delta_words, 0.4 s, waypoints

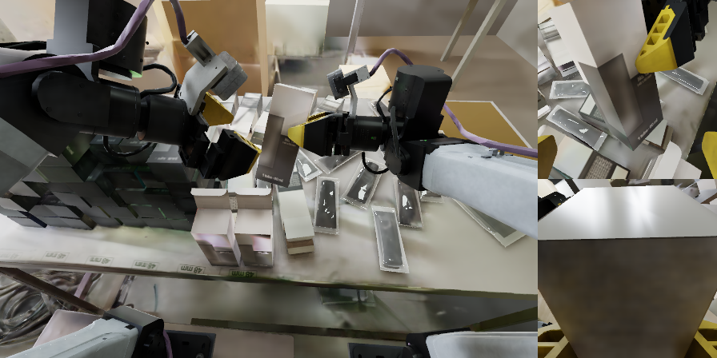R 39 282 334, -98 7 20, 20 49 85, 48. L -54 244 283, 73 57 39, 49 -3 -87, 94. Camera 550, -3 78 63, 100 4 0

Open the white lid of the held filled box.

R right 4 down 34 near 11 tipaway 18 ccw 5 tipright 7 close 4 L right 10 down 6 away 1 tipnear 2 cw 22 open 1
